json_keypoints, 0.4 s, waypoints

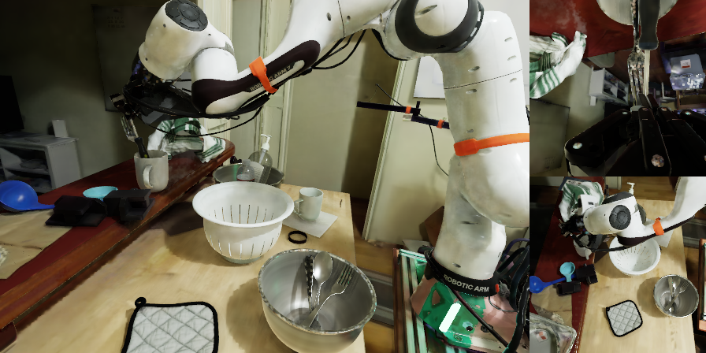R 813 112 355, 75 -25 -61, 28 96 -5, 5. Camera 218 638 477, 35 -87 -35, -92 -40 6
{"arm": {"points": [722.8, 142.4, 427.4, 809.8, 100.0, 355.4, 816.9, 124.2, 354.1]}}

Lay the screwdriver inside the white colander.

{"arm": {"points": [682.3, 126.7, 505.3, 760.5, 88.1, 422.3, 766.1, 107.6, 421.0]}}
